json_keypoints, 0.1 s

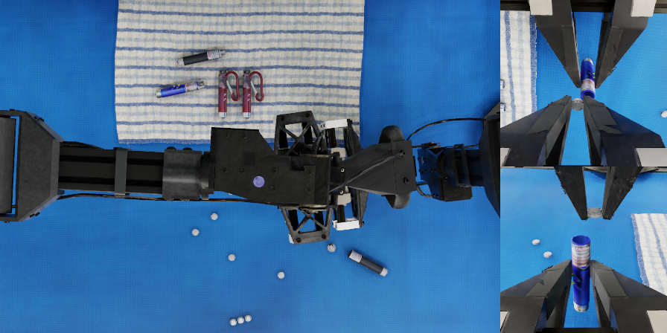R -44 -72 61, -10 99 -2, 99 10 1, 12. L -36 -78 115, 0 1 -100, -99 -12 -1, 7. Camera -20 -14 860, 0 -1 -100, -2 -100 1
{"right": {"points": [-32.2, -190.9, 62.8, -60.2, -73.1, 60.6, -28.7, -69.9, 61.0]}, "left": {"points": [-36.5, -79.1, 234.7, -49.5, -79.6, 114.7, -22.3, -76.4, 114.8]}}

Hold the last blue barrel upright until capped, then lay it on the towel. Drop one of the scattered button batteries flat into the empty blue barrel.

{"right": {"points": [-32.1, -190.8, 62.7, -54.3, -72.5, 61.0, -34.4, -70.4, 61.2]}, "left": {"points": [-41.5, -75.5, 225.5, -53.0, -75.2, 105.5, -29.3, -72.4, 105.6]}}
